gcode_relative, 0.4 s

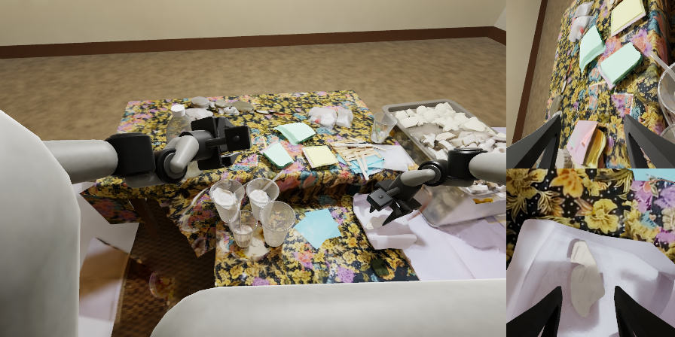R 439 -315 38, -13 26 -96, 90 44 0, 44. L 502 81 264, 65 -62 -45, -65 -14 -75, 53. Base. Camera 64 57 631, 69 -3 -72, -3 -100 1

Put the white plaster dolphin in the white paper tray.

T1 G91 G1 X6.5 Y-10.5 Z77.7 A-0.1 B-0.3 C-0.2 S43.8
T2 G91 G1 X0.0 Y0.0 Z0.0 A0.0 B0.0 C0.0 S54.4
